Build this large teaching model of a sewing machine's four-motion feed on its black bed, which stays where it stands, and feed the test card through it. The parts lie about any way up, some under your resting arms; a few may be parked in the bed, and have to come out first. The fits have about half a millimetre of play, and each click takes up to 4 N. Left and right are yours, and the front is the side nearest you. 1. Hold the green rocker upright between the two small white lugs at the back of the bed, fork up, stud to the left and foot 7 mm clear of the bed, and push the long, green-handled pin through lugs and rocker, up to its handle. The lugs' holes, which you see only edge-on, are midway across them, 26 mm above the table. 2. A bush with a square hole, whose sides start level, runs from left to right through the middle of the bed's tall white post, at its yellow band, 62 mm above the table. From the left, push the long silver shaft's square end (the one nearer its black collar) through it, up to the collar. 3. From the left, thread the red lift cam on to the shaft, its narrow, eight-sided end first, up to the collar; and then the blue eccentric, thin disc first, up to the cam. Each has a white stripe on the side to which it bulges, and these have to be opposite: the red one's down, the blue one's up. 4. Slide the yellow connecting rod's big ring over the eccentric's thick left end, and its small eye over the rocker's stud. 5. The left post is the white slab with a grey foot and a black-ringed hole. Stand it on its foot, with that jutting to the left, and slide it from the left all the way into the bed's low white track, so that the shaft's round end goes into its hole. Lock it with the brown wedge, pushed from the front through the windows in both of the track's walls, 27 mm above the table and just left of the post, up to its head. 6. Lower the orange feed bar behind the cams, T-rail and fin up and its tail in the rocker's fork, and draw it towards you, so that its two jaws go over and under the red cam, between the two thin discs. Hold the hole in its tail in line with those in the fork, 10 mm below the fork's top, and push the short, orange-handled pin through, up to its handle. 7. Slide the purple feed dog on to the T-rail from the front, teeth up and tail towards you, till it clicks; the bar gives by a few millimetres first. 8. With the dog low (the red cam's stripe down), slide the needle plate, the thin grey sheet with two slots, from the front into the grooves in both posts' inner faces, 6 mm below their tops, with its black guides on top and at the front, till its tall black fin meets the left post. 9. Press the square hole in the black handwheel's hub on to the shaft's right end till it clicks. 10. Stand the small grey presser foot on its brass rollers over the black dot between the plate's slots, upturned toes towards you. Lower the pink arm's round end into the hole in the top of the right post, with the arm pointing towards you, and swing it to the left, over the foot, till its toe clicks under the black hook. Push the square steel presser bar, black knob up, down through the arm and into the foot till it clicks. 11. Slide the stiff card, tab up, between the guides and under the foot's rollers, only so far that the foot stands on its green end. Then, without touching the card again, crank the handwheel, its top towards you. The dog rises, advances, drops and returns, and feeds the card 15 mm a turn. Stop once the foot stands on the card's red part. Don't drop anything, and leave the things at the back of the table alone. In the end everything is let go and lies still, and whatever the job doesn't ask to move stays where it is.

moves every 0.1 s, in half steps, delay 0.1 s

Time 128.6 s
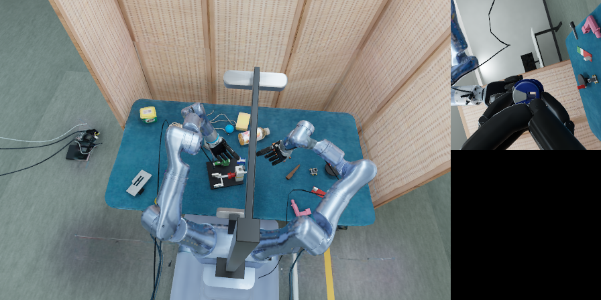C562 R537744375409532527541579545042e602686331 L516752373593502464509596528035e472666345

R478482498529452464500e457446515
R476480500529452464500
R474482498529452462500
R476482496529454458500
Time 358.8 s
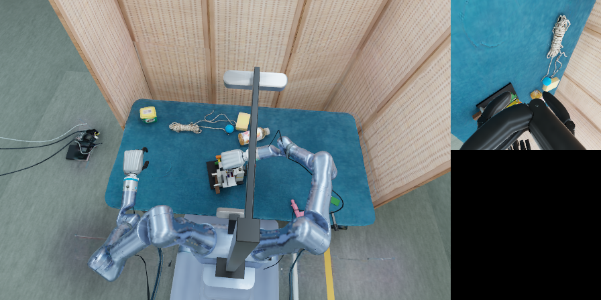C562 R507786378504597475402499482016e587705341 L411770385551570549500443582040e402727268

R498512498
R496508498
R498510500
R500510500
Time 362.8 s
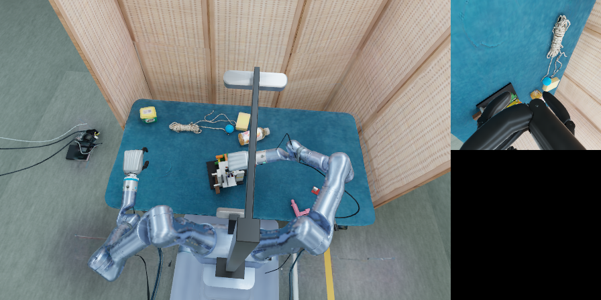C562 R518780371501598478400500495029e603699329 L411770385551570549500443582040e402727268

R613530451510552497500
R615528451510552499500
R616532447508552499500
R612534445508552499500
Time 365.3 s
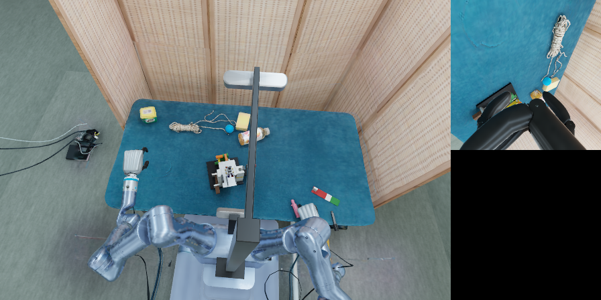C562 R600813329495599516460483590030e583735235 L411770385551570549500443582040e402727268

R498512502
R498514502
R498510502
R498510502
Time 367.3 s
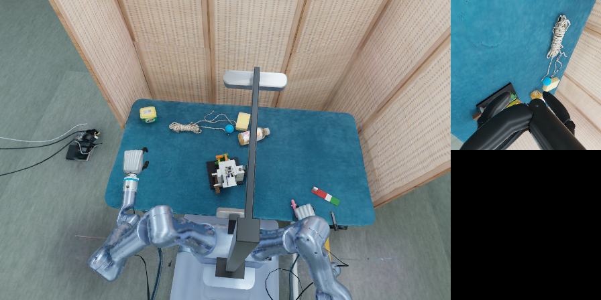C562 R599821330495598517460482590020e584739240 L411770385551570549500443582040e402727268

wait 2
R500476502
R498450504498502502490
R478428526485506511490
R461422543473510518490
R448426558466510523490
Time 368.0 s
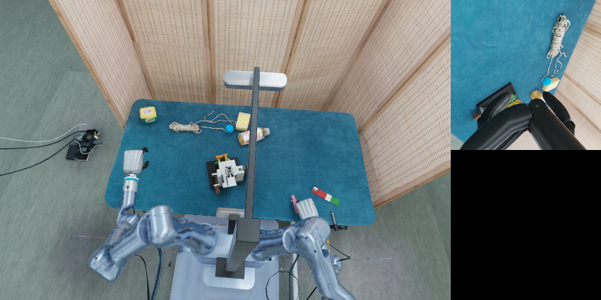C562 R596809335489599511464486592020e588732237 L411770385551570549500443582040e402727268

R447440562458514527490
R439440575456512527490
R435442575456512529490
R431440575456516527490
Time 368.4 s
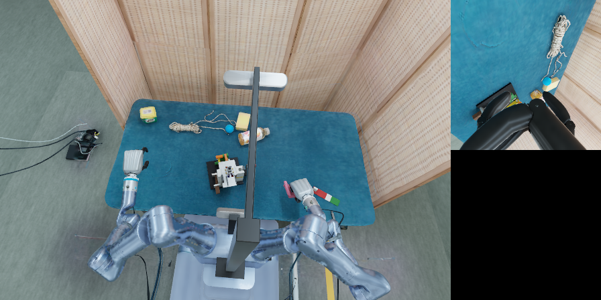C562 R582794351464591481476510597020e612722258 L411770385551570549500443582040e402727268

R425440572454520528490e570436735
R416442562452522528490e527422727
R420444558452526524490
R409448543452532524490
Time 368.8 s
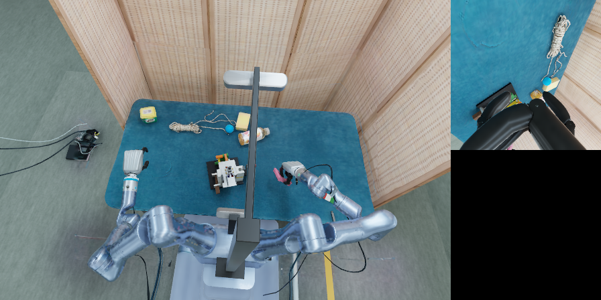C562 R569785363443574464488536592020e622713296 L411770385551570549500443582040e402727268

R408454531453534522490
R409462523453534520490
R407464519451536518490
R407466511451538516490
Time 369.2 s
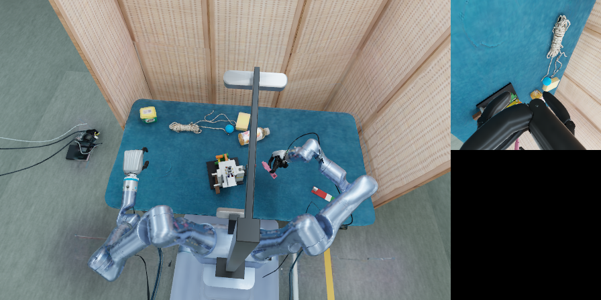C562 R552776371423550461504565575020e610706323 L411770385551570549500443582040e402727268

R408470505453538514490
R414476502455538513490
R418476502457536511490
R428482501463530511490
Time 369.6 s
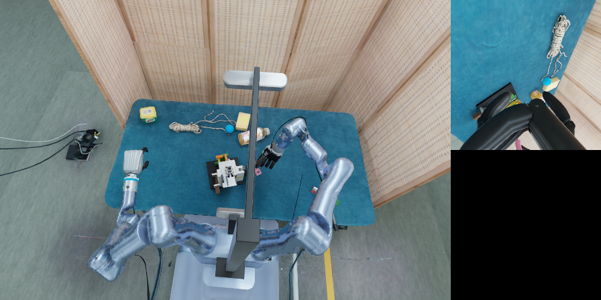C562 R535771373408530474515588546020e593704337 L411770385551570549500443582040e402727268

R434486501467526511490
R450500502473522508490
R456508501480518505490
R476516500490508503490
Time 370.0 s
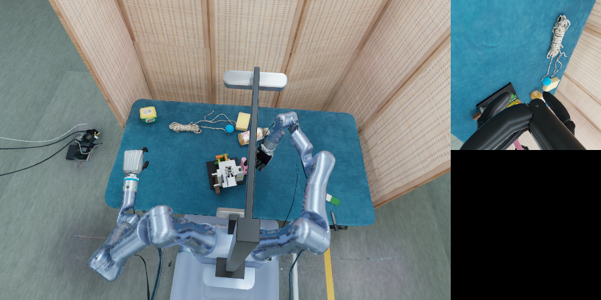C562 R523770374403519486516596522020e581705343 L411770385551570549500443582040e402727268

R490518499
R498510500
hold
hold
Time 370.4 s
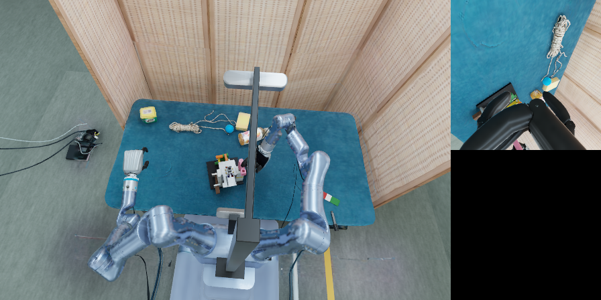C562 R521772373402518487515597519020e578707343 L411770385551570549500443582040e402727268

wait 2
R500504500502502500490
R502510498504502500490
R504510498
R502506500
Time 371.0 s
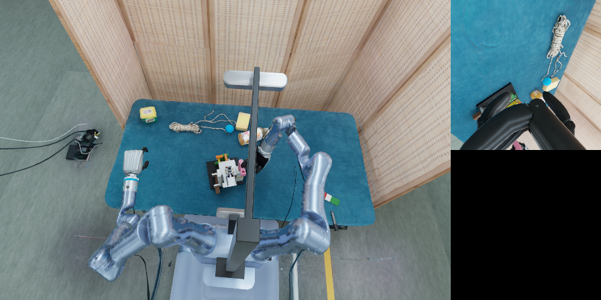C562 R521774373402518489516597520020e580708343 L411770385551570549500443582040e402727268

R498504500
R498506500
R500506500
R500506500
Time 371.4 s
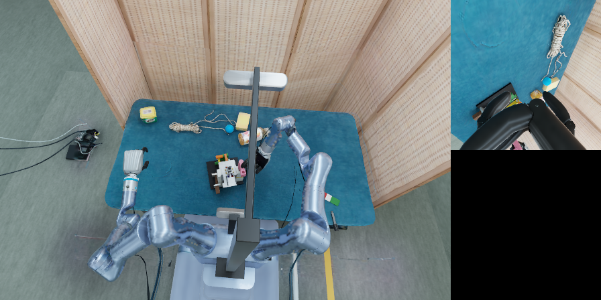C562 R521774373402518489516597521020e580708343 L411770385551570549500443582040e402727268

R500506498
R500506498
R500506500
R498506500
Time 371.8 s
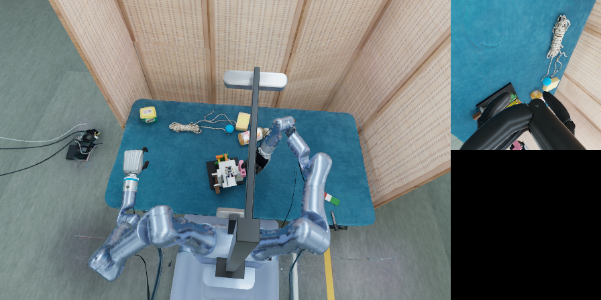C562 R521775373402518489516597521020e580709343 L411770385551570549500443582040e402727268

R500506500
R500506498
R500510498
R498514498
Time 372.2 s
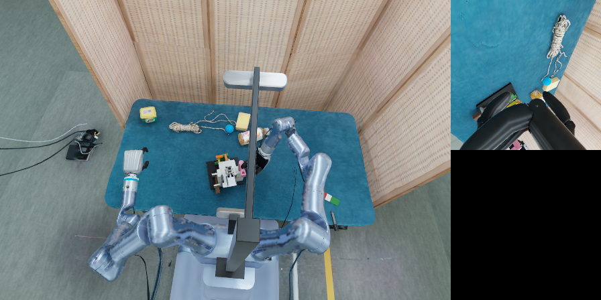C562 R521776373402518489516597521020e580709342 L411770385551570549500443582040e402727268

R498514500
R500512500
R500510498
R500508498
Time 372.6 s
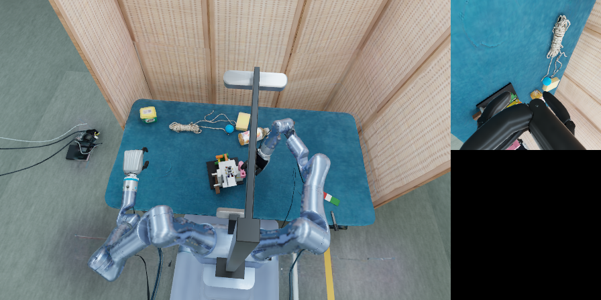C562 R521779373402518489516597521020e579710342 L411770385551570549500443582040e402727268

R500506498
R498506500
R500506500
hold
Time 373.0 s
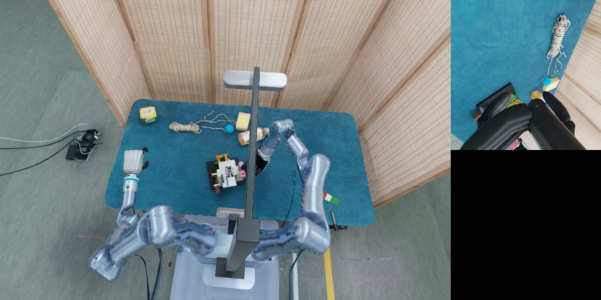C562 R521780373402518489516597521020e579711342 L411770385551570549500443582040e402727268

hold
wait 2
R498500498500500500515
R498500500500500500515
R500500500500500500511
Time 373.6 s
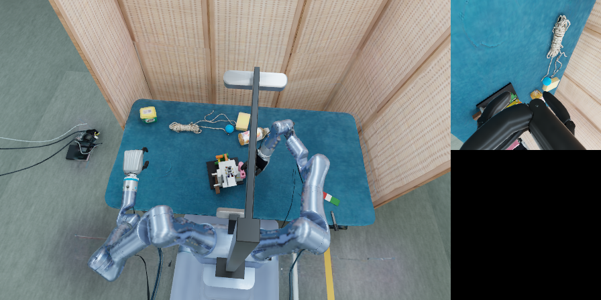C562 R521780373402518489516597521022e579711342 L411770385551570549500443582040e402727268

hold
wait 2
R506498500
R512496501
R526490502
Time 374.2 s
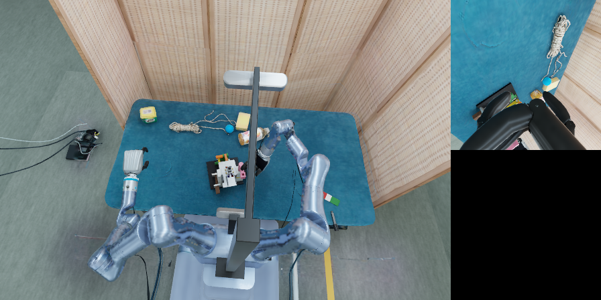C562 R522780373402518489516597521025e580711342 L411770385551570549500443582040e402727268

R534488501
R538486501
R538484501
R528488502
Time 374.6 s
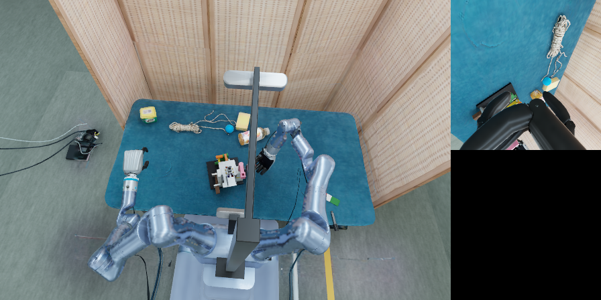C562 R529778373402518489516597521025e583710341 L411770385551570549500443582040e402727268

R518492501
R508496499
R504498500
hold
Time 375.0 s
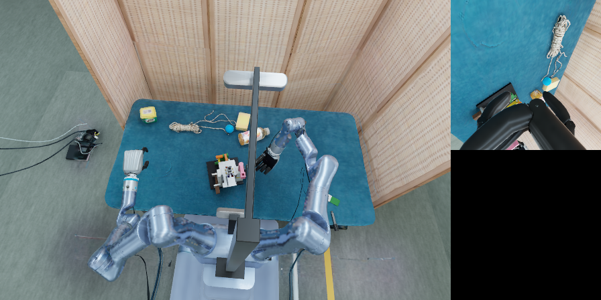C562 R532777374402519489516597521025e585709341 L411770385551570549500443582040e402727268

hold
R502502500514492499540
R506506500526484496540
R512510503540476495540
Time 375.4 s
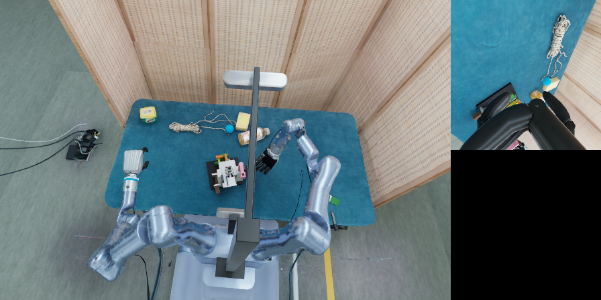C562 R532777373403520486515595527052e588709339 L411770385551570549500443582040e402727268

R512512503550470492531
R512512501554470492517
R514510499556470494506
R514510497558470494500
